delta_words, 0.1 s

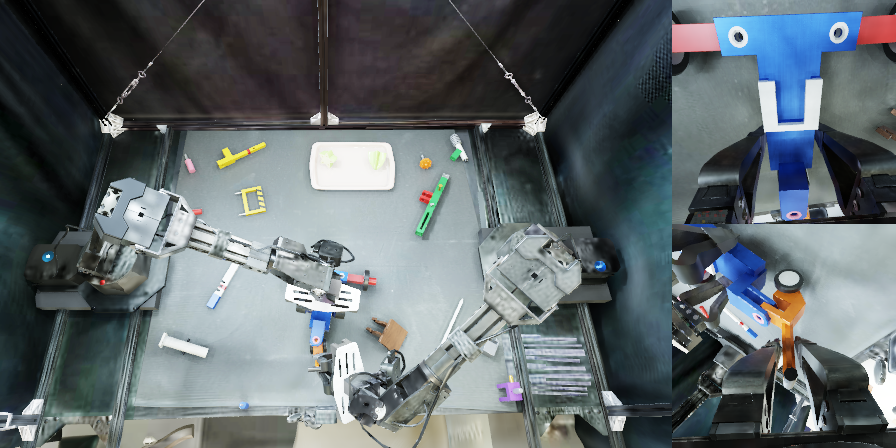R -22 890 100, -51 72 46, 7 57 -82, 11. L -16 943 215, 1 100 1, 99 0 -15, 44. Camera 974, 1 91 42, 100 -2 0

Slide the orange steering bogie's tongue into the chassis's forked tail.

R left 2 away 3 tipaway 0 close 11 L right 0 tipaway 0 close 44
